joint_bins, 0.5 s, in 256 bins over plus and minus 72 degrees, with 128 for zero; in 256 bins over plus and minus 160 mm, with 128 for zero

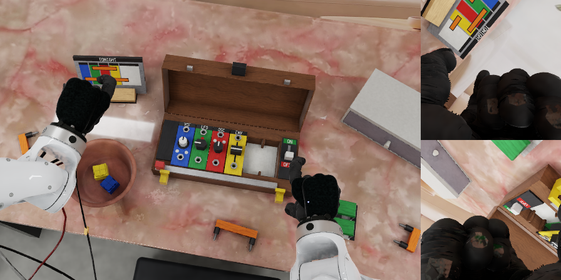R joints -83 -28 25 -127 -88 50 31, 349 -193 120, 32 12 -94, -95 5 -31, 73, tips -16 -101 206, -12 -196 204, 8 -122 129, 21 -120 123, 31 -118 111. L joints 8 -21 42 -114 47 58 10, 468 281 186, 54 -3 -84, 84 -4 55, 42, tips -14 116 191, -13 173 194, -1 122 126, 9 123 120, 18 125 101. Camera 85 -24 957, 38 6 -93, 15 -99 0

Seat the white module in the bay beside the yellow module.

108 143 138 132 151 135 88 224 123 132 128 123 123 127 128 128 128 128 128 128 128 128 128 128 128 128 128 128 128 128 109 128 128 128 128 128 128 128 128 128 128 128 128 128 128 128
